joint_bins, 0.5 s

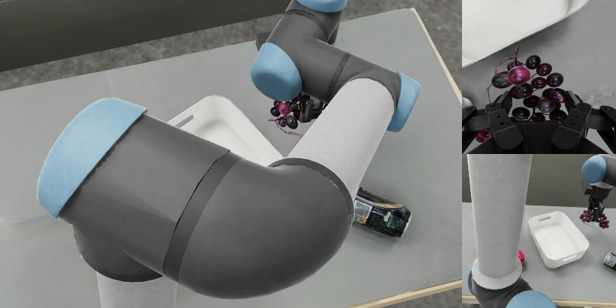R joints -238 -77 109 -122 -90 -132, 392 -378 138, 0 0 -100, 96 -28 0, 68. Camera -56 24 1050, 40 -23 -89, -50 -87 0

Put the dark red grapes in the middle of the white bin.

134 119 138 129 128 112 84
